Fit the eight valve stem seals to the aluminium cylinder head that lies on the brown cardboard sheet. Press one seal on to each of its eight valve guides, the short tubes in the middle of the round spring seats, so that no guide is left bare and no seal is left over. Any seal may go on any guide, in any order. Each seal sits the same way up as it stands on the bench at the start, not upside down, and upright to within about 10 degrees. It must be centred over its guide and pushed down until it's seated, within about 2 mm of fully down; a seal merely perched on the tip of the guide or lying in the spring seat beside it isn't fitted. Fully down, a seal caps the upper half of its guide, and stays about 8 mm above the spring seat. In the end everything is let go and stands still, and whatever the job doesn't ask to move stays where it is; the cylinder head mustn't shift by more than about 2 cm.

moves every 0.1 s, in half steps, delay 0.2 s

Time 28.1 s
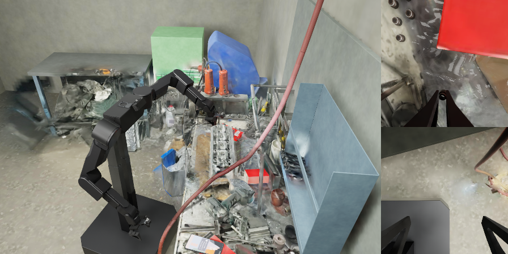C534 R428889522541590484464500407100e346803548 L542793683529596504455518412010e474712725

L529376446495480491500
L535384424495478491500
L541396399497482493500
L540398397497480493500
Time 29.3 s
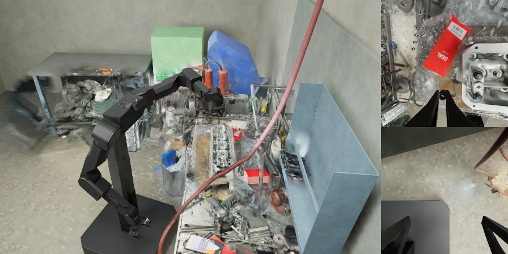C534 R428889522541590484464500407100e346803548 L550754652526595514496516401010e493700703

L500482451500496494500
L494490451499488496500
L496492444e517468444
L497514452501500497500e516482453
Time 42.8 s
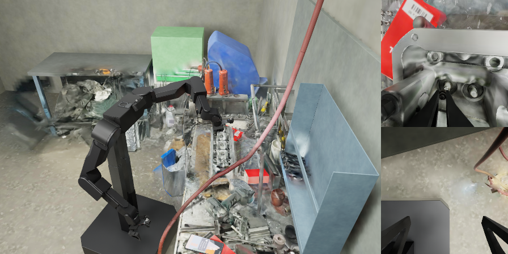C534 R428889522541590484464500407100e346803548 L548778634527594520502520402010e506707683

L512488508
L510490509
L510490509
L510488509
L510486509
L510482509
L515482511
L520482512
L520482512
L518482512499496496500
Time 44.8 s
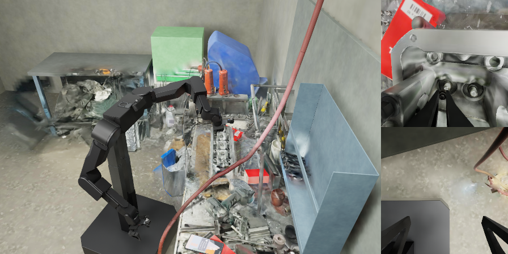C534 R428889522541590484464500407100e346803548 L548778634525595520501520402010e506707683

L521482511500496494500
L521486511500496494500
L520488512500496494500
L518490512500496494500
L519490510500496494500
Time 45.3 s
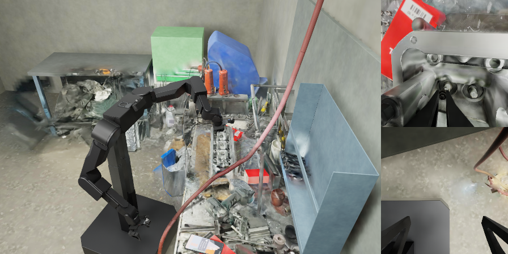C534 R428889522541590484464500407100e346803548 L548778634525595520501520402010e506706683

L519492510500494496500
L517492511500494496500
L517492511500496496500
L514492509
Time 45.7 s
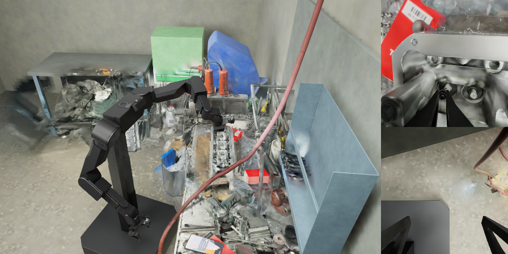C534 R428889522541590484464500407100e346803548 L549778634526595520501520402010e506706683

L514492509500496496500
L514492509
L514492509
L514492509
L514492509
L514486509
L514482509
L514478509
L514474509
L514474509
L514474509498496494500
L514474509498496494500
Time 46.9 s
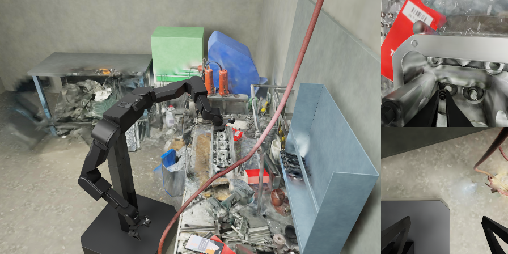C534 R428889522541590484464500407100e345803548 L549778635526594521501521402010e506706683

L514474509498496494500
L516474509498496494500
L516474509498496494500
L514474509498496494500
L516474509498496494500
L514474509498496494500
L516474509498496494500
L516470509498496494500
L516468509498496494500
L515468511498496494500
L515470511498496494500
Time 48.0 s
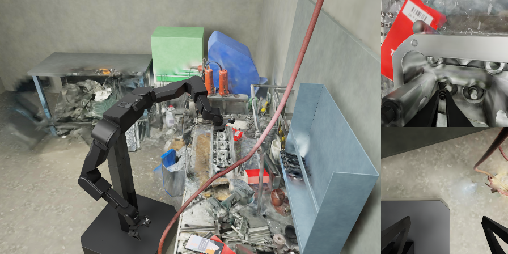C534 R428889522541590484464500407100e345803548 L549777635525595521501521402010e506706682

L515470511497496493500
L515470511497496493500
L515470511498496494500
L515470511498496494500
L515470511497496493500
L515472511497494493500
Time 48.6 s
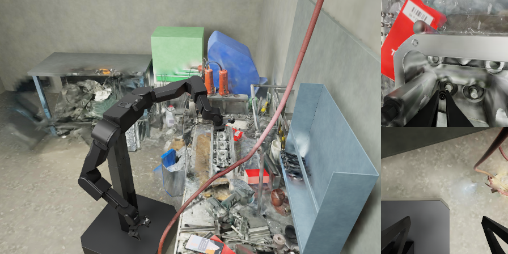C534 R428889522541590484464500407100e345803548 L549777635525595521501521402010e506705682

L515472511497494493500
L515472511498494494500
L516472507498494494500
L517472504497496493500
L517472504497496493500
L517474504497494493500
L515476505498494494500
L515480505498496494500
L515482505498496494500
L513484506498496494500
L513486506498496494500
L515486505498496494500
L515486505498496494500
L513486506498496494500
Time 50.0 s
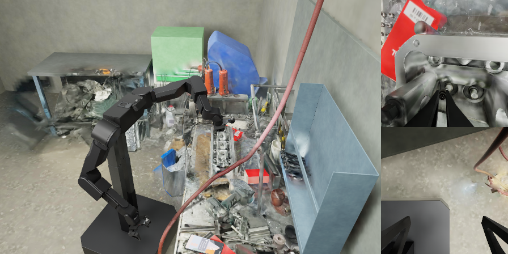C534 R428889522541590484464500407100e345803548 L549777635525594521501522402010e506705682

L513486506498496494500
L513486506499496496500
L513486506
L513486506499496496500
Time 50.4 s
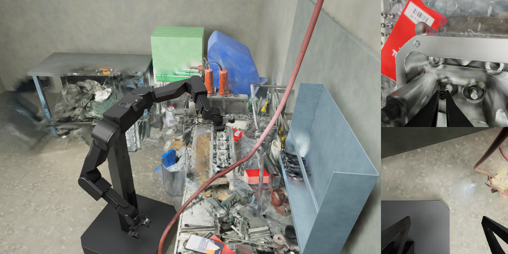C534 R428889522541590484464500407100e345803548 L549777635526594521502521402010e506705682

L513486506498496494500
L513486506498496494500
L513488506
L513490506500496496500
L511492506
L511494506
L513494506
L511494506
L511494506
L511494506
L511494506
L511494506
L511494506
L511494506
L510484505
L510476505
L512472504
L510468505499498496500
L512468504
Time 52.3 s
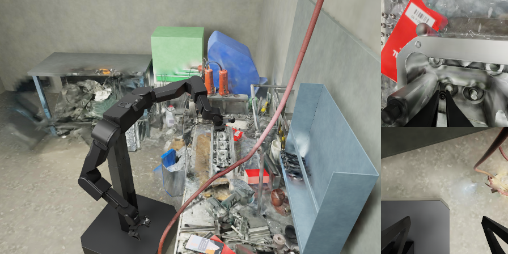C534 R428889522541590484464500407100e345803548 L549777635526594521502522402010e506705682

L512470504498498494500
L511474502498498494500
L512476504498498494500
L510476505498498494500
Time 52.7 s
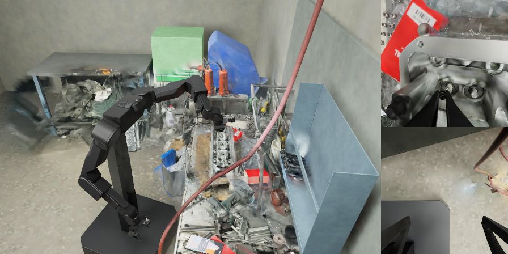C534 R428889522541590484464500407100e345803548 L549776635525594522502522402010e506704682

L510476503498498494500
L510478503
L505488502
L505490502
L505490502
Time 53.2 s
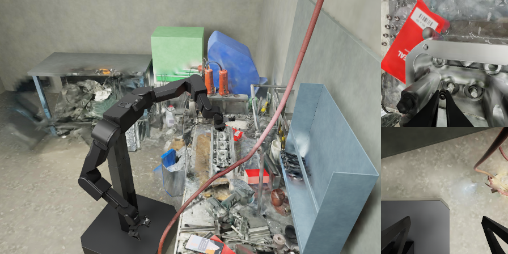C534 R428889522541590484464500407100e345803548 L550774635527594521503521402010e506704683

L502494499
L499498496
L498500494
L495506493
L495512491
L495512491
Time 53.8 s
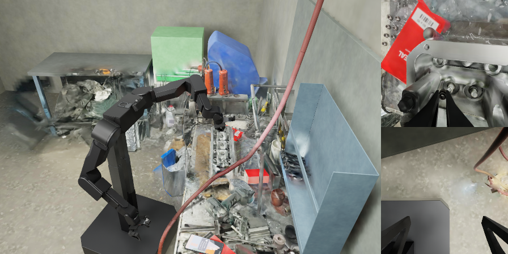C534 R428889522541590484464500407100e345803548 L550774635527594521504521402010e506704683

L493512492
L493510492
L493510494
L493510494
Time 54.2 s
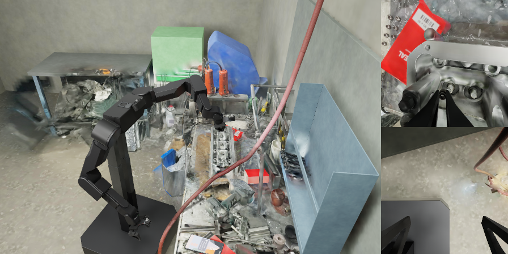C534 R428889522541590484464500407100e346803548 L550774635528594521505521402010e506704683

L493510494
L493510494
L496508495
L496504495
L498502494
hold
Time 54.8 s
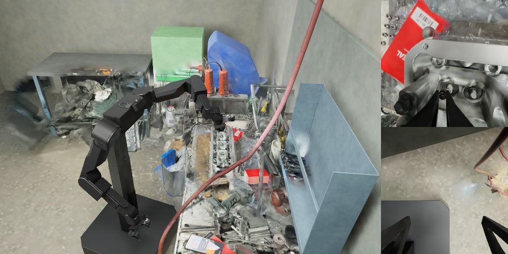C534 R428889522541590484464500407100e346803548 L550775635528594521505520402010e506705683

hold
L494504496
L491506493
L490510491
L495508491
L497502493
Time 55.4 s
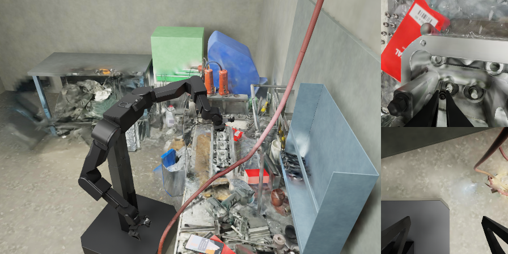C534 R428889522541590484464500407100e346803548 L549776635527594522505521402010e506706683

L500496494
L500496494
L500496494
L500496494
L500496494
L500496496
L500496496
L500496496
L500496496
L501496497
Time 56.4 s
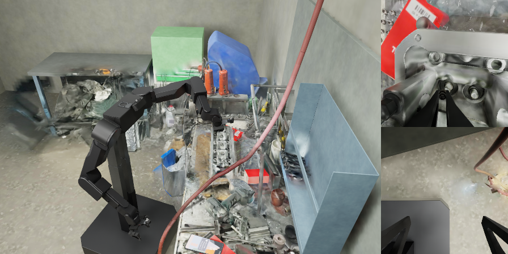C534 R428889522541590484464500407100e346803548 L548778635527594522505521402010e506707682

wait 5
L504498505
L507498508
L505496509
L505496507
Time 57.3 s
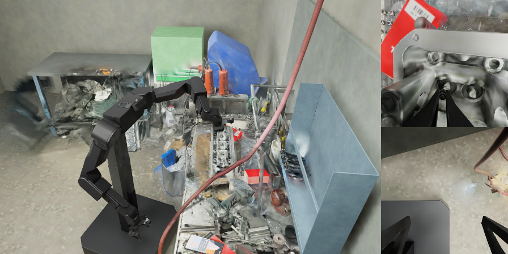C534 R428889522541590484464500407100e346803548 L548778634527594521504521402010e507707682

L504500505
L502504506
L503504507
L501506508
L500508506
L502510506
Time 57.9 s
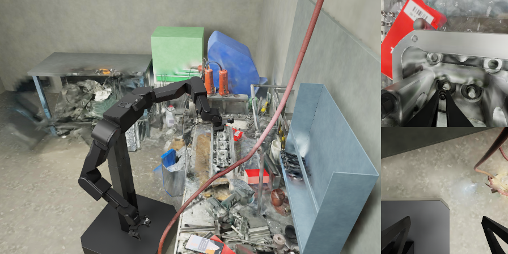C534 R428889522541590484464500407100e346803548 L548777634528594521504521402010e507707682

L503508507
L500508506
L501508508
L501508508
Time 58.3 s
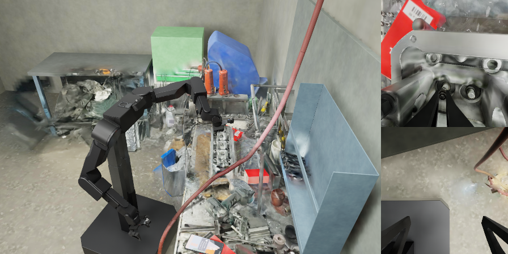C534 R428889522541590484464500407100e346803548 L548778634528594521504520402010e507707682

L501508508
L501508508
L500506506
L500506506
L500500506
L500494506
L502490506
L502486506
L500486506
L502486506
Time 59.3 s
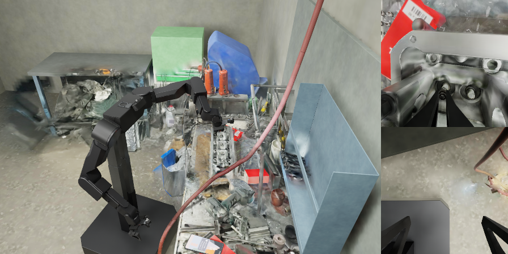C534 R428889522541590484464500407100e346803548 L548778634527594521504520402010e507707682

L503486503
L503486503
L503488503
L503488503
L503488501
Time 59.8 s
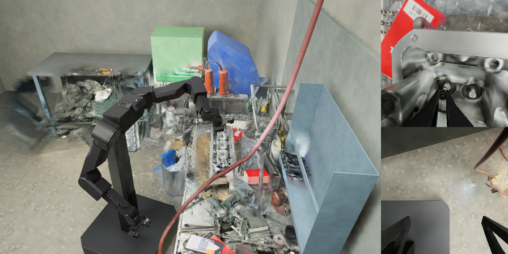C534 R428889522541590484464500407100e346803548 L548778634527594521504521402010e506707682

L503492503
L501496502
L501498502
hold
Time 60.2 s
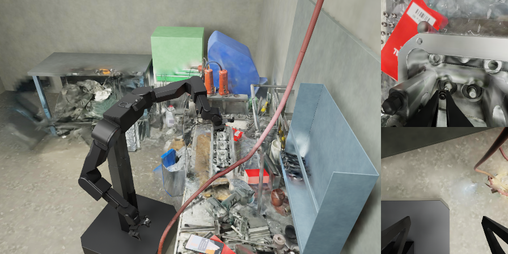C534 R428889522541590484464500407100e346803548 L549776634528594521504521402010e506706682

hold
L500500500
L501500502
L501504502
L501506502
L498510501
L498512501
L496514501
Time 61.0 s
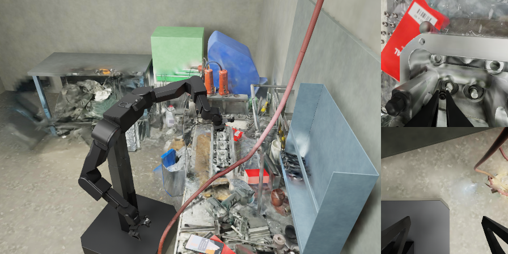C534 R428889522541590484464500407100e346803548 L549776635528594521505521402010e506706683

L494516502
L496516501
L496518501
L496516501
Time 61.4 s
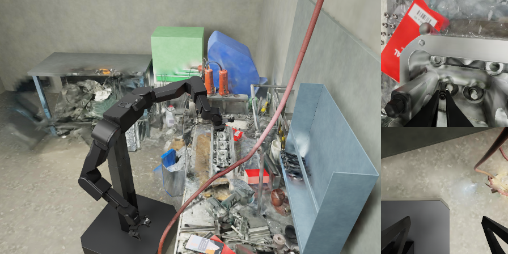C534 R428889522541590484464500407100e346803548 L549776635528594521505521402010e506706683

L496516501
L496514501
L496514501
L496512501
L496512501
L496510501
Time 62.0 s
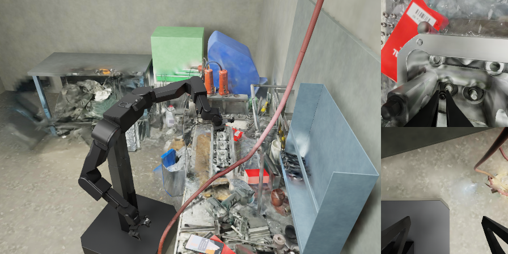C534 R428889522541590484464500407100e346803548 L549777635528594521504521402010e506707683

L498506501
L498506501
L498500501
L498494501
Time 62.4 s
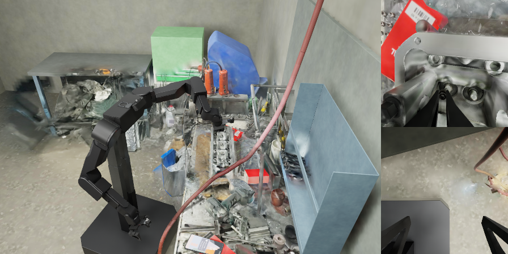C534 R428889522541590484464500407100e346803548 L549778635528594521504520402010e506707683

L500490500
L500486500
L501488502
L501486502
L502488499
L502488499
L502488499
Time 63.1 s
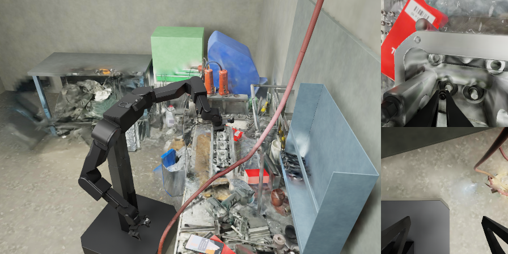C534 R428889522541590484464500407100e346803548 L548778635527594521504521402010e506707683

L502488499
L502488499
L502488499
L504488499
L504488499
L502488495
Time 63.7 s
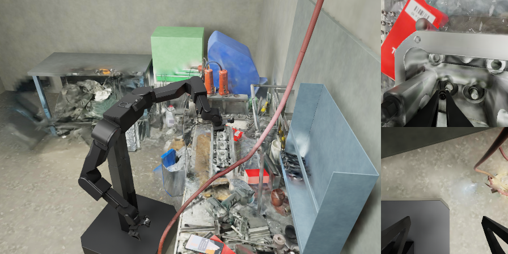C534 R428889522541590484464500407100e346803548 L548778635527594521504521402010e506706683

L503488490
L502492489496500500500
L502496489492500501500
L505496490493500498500
L504504494
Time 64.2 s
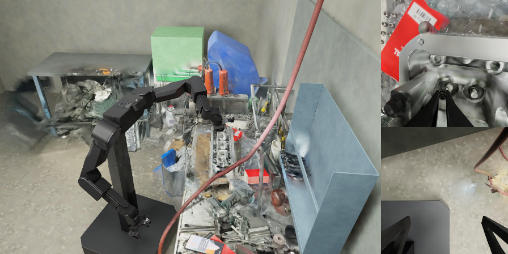C534 R428889522541590484464500407100e346803548 L549776634528594521504520402010e506706683

L500510500
L498510501
L499506498
L499506498
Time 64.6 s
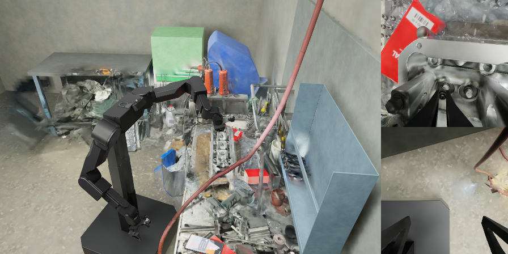C534 R428889522541590484464500407100e346803548 L550775633529594519504518402010e506706683

L499506498
L498506501
L500502500
hold
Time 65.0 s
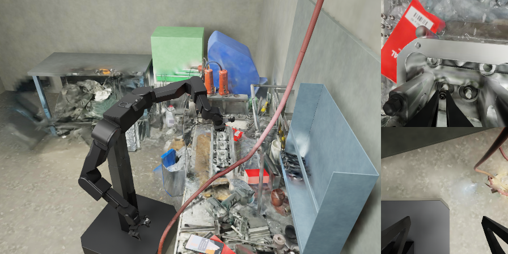C534 R428889522541590484464500407100e346803548 L550776633528594519504518402010e506707683

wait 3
L498502501
L497502503
L495504504
L495504504
L496504500
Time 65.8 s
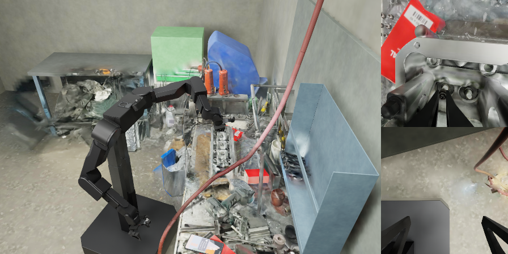C534 R428889522541590484464500407100e346803548 L550776634528594518505518402010e506707683

L495502498
L497500497
L497498497
L497498497
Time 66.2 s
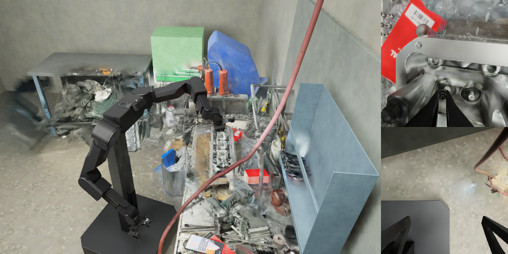C534 R428889522541590484464500407100e346803548 L550777634528594518505518402010e506708684

L497500497
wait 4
L499498498
L499500498
L499504498
L498506501
L498508501
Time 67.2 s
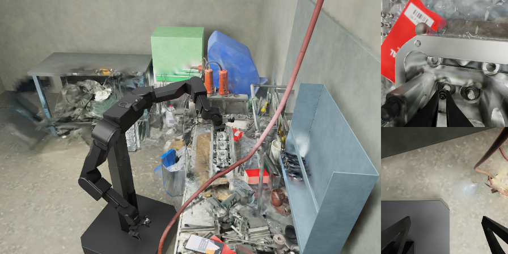C534 R428889522541590484464500407100e346803548 L549777634528594518505518402010e506708684

L498506501
L498504501
L500504500
L500506500
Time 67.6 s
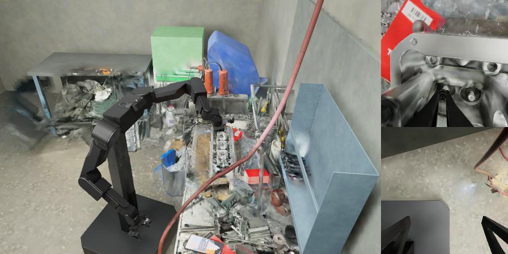C534 R428889522541590484464500407100e346803548 L549778634528594518504518402010e506709684

L500504500
hold
hold
hold
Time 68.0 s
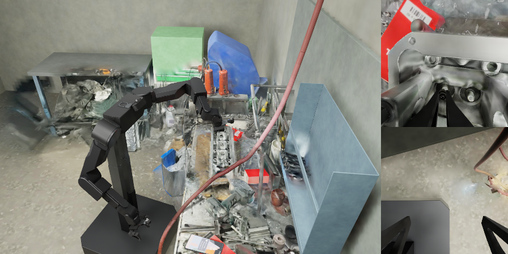C534 R428889522541590484464500407100e346803548 L549778634528594518504517402010e506709684

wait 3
L501500502501500502514
L501498502
L503490501
L503484507500498500493
L504474505502498499495
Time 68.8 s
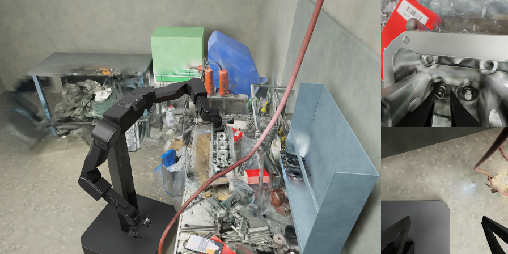C534 R428889522541590484464500407100e346803548 L549779633528594518503517402021e506709683

L504466500501498497494
L508458493
L506454489
L505466490
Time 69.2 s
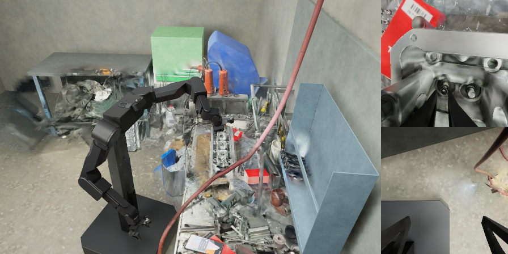C534 R428889522541590484464500407100e346803548 L548777634526595519504519402014e506707683

L505478490
L504486494
L504486494
L502486495
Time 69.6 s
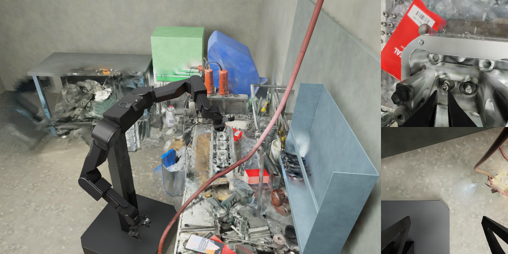C534 R428889522541590484464500407100e346803548 L549774633527594519505518402014e506705683

L502486495
L502488495
L502492495
L501496497
L502496499
hold
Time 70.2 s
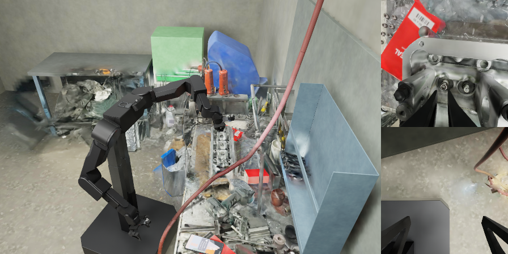C534 R428889522541590484464500407100e346803548 L549772633528594519505518402014e506704682

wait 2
L499488498500500500510
L499476496500500500510
L499450492499500498507
L498432488
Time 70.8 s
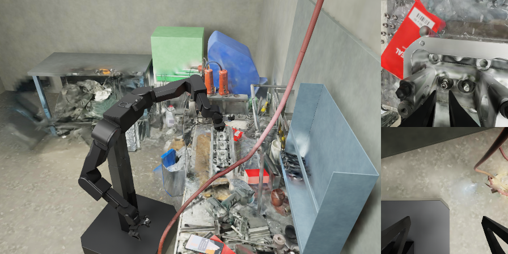C534 R428889522541590484464500407100e346803548 L549771633527594519505518402019e506702682

L498418490
L498416494
L503436518499504498500
L507456540
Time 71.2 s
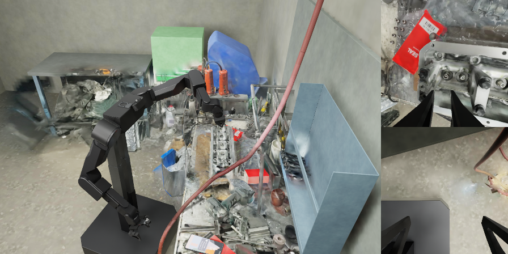C534 R428889522541590484464500407100e346803548 L548758631527594519506518402023e503694682

L509482567496504500500e465480559
L513496585493504498500e459494576
L513498579495504498500
L517506571493508498500
